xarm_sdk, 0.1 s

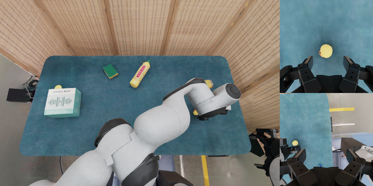R 263 -427 345, 0 -2 -100, -100 -2 0, 85. L 473 -346 62, -1 2 -100, -100 -1 1, 64. Camera 242 -3 881, 36 3 -93, 9 -100 1
right.set_servo_cartesian([263.3, -426.6, 344.5, 179.8, -1.4, -89.1])
right.set_gripper_position(850)
left.set_servo_cartesian([472.9, -345.7, 62.4, 179.4, 1.2, -89.7])
left.set_gripper_position(643)

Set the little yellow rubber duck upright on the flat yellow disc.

right.set_servo_cartesian([263.3, -426.6, 344.5, 179.9, -1.4, -89.1])
left.set_servo_cartesian([477.3, -352.1, 42.1, 180.1, 0.1, -89.7])
left.set_gripper_position(644)
